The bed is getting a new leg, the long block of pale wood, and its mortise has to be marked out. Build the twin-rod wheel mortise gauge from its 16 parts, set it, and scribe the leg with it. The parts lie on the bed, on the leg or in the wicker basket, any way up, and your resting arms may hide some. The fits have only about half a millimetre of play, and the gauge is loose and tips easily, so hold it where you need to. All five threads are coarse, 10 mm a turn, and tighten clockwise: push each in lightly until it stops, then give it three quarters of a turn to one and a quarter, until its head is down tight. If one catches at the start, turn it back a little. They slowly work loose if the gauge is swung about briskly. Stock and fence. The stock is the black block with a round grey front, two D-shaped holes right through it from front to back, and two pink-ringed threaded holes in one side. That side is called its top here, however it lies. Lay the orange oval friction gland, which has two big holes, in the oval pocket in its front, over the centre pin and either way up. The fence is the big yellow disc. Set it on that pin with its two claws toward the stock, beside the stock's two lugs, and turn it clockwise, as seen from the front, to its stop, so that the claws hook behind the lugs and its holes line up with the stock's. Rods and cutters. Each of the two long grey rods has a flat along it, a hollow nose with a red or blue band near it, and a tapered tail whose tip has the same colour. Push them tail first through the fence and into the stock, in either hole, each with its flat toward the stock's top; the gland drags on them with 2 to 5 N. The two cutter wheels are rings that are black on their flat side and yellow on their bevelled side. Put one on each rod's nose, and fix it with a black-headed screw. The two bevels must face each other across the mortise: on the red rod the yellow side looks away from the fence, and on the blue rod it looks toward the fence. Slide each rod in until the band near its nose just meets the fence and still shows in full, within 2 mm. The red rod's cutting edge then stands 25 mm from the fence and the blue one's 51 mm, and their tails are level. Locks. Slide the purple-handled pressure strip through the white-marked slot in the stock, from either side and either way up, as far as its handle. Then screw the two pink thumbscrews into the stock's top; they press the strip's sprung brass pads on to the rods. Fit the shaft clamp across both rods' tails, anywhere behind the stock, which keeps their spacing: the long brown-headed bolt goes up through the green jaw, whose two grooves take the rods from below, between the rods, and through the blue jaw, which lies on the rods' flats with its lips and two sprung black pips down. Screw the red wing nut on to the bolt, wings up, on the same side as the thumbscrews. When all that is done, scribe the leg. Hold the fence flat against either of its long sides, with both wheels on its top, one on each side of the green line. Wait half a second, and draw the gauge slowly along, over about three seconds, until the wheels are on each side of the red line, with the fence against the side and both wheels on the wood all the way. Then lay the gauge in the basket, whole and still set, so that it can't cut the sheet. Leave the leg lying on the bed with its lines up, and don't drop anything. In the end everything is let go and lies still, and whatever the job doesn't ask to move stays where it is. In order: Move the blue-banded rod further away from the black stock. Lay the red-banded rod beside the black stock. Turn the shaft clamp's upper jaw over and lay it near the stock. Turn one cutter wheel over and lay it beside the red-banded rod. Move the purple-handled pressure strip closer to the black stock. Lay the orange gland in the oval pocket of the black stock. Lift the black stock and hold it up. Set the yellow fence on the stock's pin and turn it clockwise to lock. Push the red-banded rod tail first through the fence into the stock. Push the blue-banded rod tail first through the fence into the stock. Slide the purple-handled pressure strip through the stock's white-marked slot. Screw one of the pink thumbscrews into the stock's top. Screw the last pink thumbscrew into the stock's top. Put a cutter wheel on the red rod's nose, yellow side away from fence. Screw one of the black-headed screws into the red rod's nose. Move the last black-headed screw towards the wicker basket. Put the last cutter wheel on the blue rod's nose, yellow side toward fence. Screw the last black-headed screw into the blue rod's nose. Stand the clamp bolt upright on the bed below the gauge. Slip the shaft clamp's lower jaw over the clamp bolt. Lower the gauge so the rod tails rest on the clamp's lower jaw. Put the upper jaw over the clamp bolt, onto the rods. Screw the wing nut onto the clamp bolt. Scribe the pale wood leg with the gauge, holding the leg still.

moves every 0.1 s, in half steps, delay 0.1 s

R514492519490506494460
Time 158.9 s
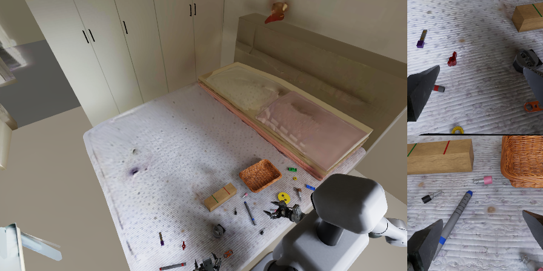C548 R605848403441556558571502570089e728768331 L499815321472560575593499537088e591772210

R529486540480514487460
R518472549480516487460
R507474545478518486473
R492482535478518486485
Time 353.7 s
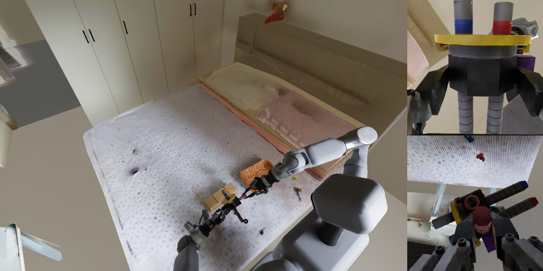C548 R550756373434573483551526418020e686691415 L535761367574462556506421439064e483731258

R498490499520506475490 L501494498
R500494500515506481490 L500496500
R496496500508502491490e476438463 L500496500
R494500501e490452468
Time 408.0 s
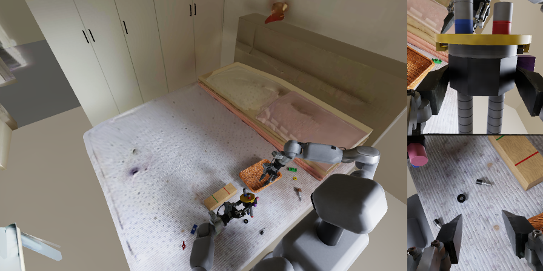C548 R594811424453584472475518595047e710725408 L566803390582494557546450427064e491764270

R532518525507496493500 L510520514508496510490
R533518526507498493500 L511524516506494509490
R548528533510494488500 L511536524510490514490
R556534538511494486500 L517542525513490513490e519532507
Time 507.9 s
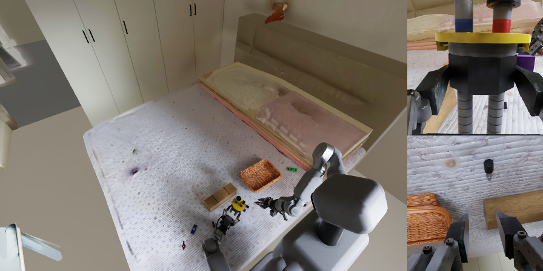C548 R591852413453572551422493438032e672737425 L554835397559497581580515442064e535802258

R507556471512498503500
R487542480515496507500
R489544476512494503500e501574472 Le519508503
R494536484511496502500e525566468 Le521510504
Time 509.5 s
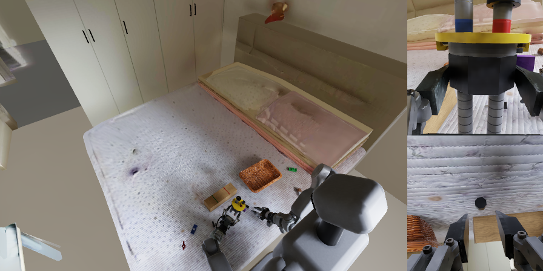C548 R587869408447560559426500433032e679767413 L554835397559497581580515442064e540804259

hold
hold
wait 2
R490510512
R482520522
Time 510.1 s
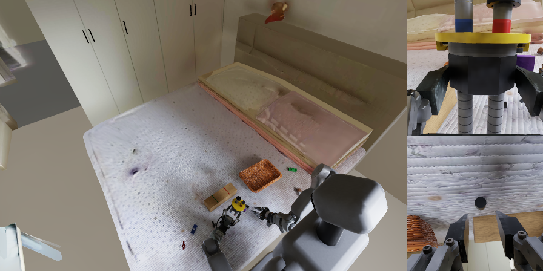C548 R586870409447561559426500433032e679767412 L554836397559497581580515442064e541804259

R484514518e509518486
R482510517e515520481
R489516517500504500500
R491516518
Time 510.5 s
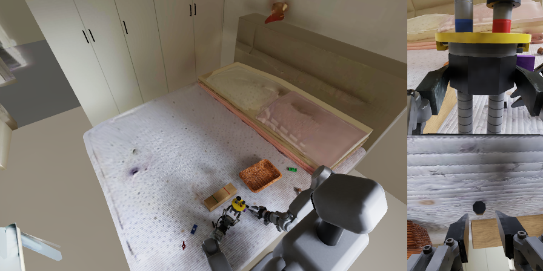C548 R583873412446560559426500433032e679769410 L554836397559497581580515442064e541804259

R489510510
R490508508e512514484
R490508508e516516482
R496510510
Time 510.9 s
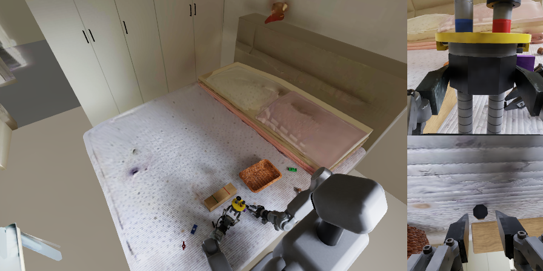C548 R581875415447560559426501433032e679772409 L554836397559497581580515442064e541804259

R495510511
R493508507
R493504503500500500467e505508492
R497502501499500502467e508506491
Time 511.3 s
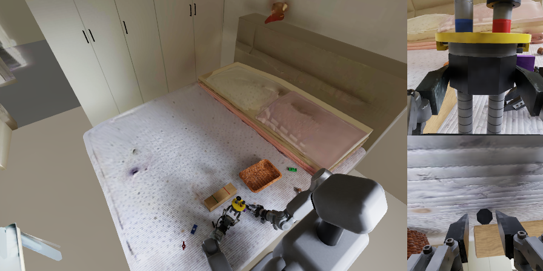C548 R580877416447560560426501433027e680773408 L554836397559497581580515442064e541804259

R501500498499502502478
R503502502500502500485
R502502501500500500485
R501502498500500500485
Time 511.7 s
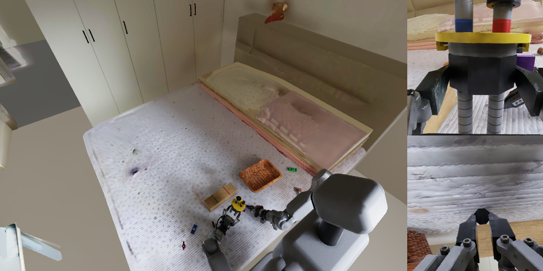C548 R580876416447560560425500433015e681774407 L554836397559497581580515442064e541804259

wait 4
R501482498
R500464500
R498444503
R499434509
R509422515487506499490e550450510
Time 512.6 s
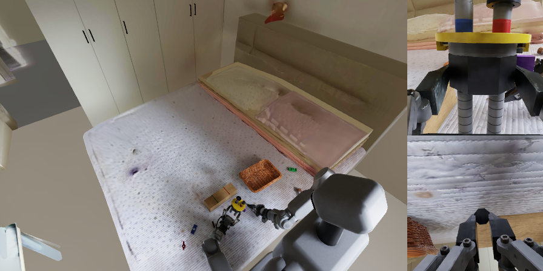C548 R581870416447561560425501433015e684769408 L554836397559497581580515442064e541804259

R517414522472510496490e564428512
R508400529468512499490
R503396528468512499490
R493396522469512500490
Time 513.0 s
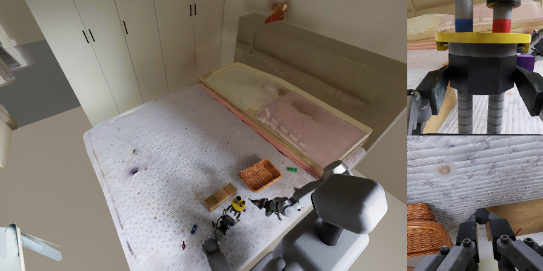C548 R587857418456576548420491440015e694757411 L554836397559497581580515442064e541804259

R491400522472512499490
R485406516471512498490
R485408516471512498490
R476408516472512499490
